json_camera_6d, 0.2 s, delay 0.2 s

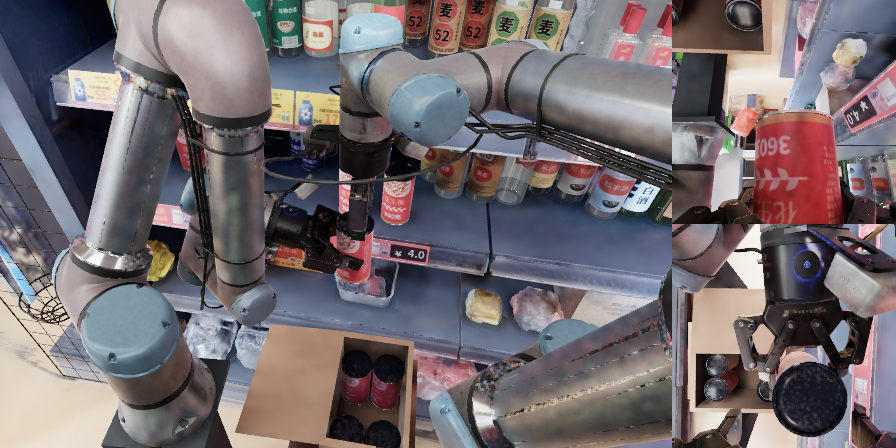R 43 -5 749, 0 74 67, 16 -66 73, 87. L 44 48 816, 93 32 15, 11 -67 74, 66. Camera 373, 0 -74 -67
{"right": {"position": [0.043, -0.005, 0.749], "rotation": [-0.986, -0.107, 0.124, 0.164, -0.661, 0.732], "gripper": 0.087}, "left": {"position": [0.044, 0.048, 0.816], "rotation": [-0.341, 0.671, 0.659, 0.109, -0.668, 0.736], "gripper": 0.066}}

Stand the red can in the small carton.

{"right": {"position": [0.043, -0.005, 0.749], "rotation": [-0.986, -0.107, 0.124, 0.164, -0.662, 0.732], "gripper": 0.087}, "left": {"position": [0.047, 0.054, 0.809], "rotation": [-0.340, 0.669, 0.661, 0.117, -0.667, 0.736], "gripper": 0.026}}
